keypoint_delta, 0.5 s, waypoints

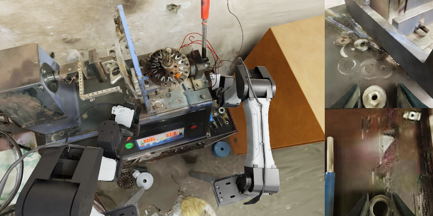R 262 1015 407, -15 83 54, 97 1 25, 24. L -107 697 202, 27 45 85, 95 0 -30, 39. Camera 1015, 0 96 29, 100 0 0

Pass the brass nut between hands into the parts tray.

R501501502485500496515500504 L499500500458501512533501488
